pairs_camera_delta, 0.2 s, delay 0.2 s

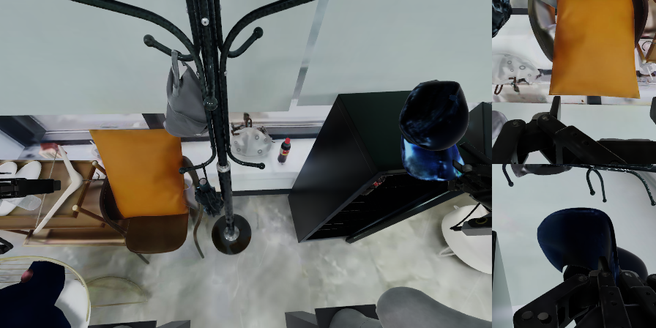R 535 4 531, -84 -54 -5, 27 -35 -90, 5. L -439 47 434, -5 5 100, -100 4 -5, 88. Camera 1617, 3 -53 -84

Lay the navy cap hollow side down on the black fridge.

R: position x=+66 y=-5 z=+33 rotation rx=-11.4 ry=-14.2 rz=+8.3 grip=-5
